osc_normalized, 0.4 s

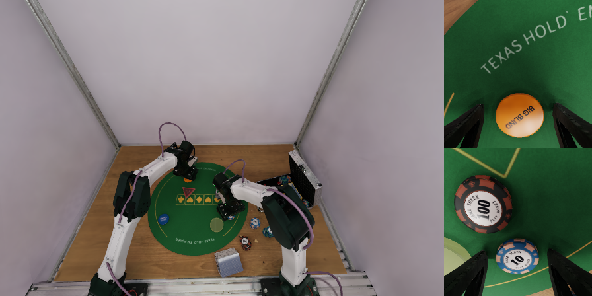R 278 -110 17, -1 -1 -100, 47 -88 0, 57. L 495 105 18, 22 -9 -97, -37 -93 0, 66. Camera -64 -50 817, 69 -3 -72, -3 -100 1

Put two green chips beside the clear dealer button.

[0.000, -0.003, 0.065, -0.001, 0.002, -0.001, -0.31, 0.000, 0.008, 0.061, 0.001, 0.003, 0.000, -0.51]
